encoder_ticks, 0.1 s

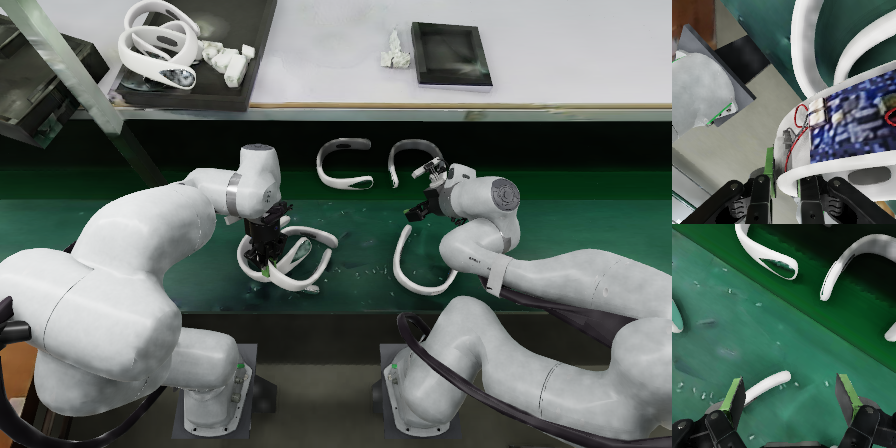R joints -125 47 98 -161 -59 159 -11, 441 -285 180, 43 32 -85, 60 -80 1, 88. L joints -6 -13 -16 -149 -14 107 -65, 244 133 170, -51 3 -86, 67 -60 -43, 20. Camera -102 -48 1116, 46 0 -89, 0 -100 0
631,2577,3166,217,1381,3860,1922,88,1981,1904,1863,348,1893,3263,1310,20

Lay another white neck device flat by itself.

631,2577,3166,217,1381,3860,1922,88,1977,1856,1857,345,1894,3236,1277,0
